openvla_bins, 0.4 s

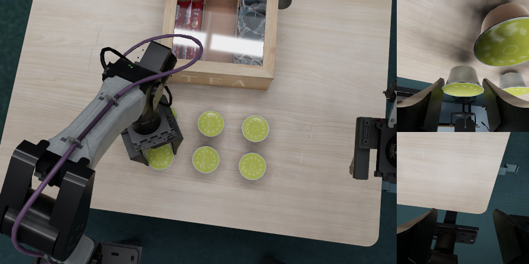R 313 63 811, -6 -2 100, 100 6 6, 77. L -79 42 919, 6 36 93, 93 -36 9, 53. Camera 950, 0 -20 -98

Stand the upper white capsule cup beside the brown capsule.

128 128 128 128 128 128 227 129 128 129 128 128 128 35
